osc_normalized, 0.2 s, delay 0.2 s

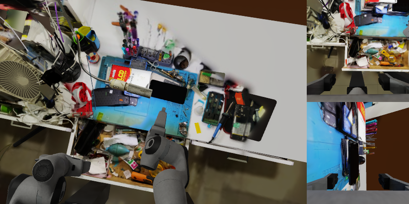R 594 -65 141, 89 -11 -43, 43 -5 90, 77. L 327 301 315, 0 -1 -100, -1 -100 1, 78. Camera 508 -32 1522, 10 1 -99, 15 -99 0

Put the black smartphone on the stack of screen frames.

[-0.001, -0.001, 0.003, 0.000, 0.000, 0.000, -1.00, 0.000, 0.000, 0.000, 0.000, 0.000, 0.000, -1.00]
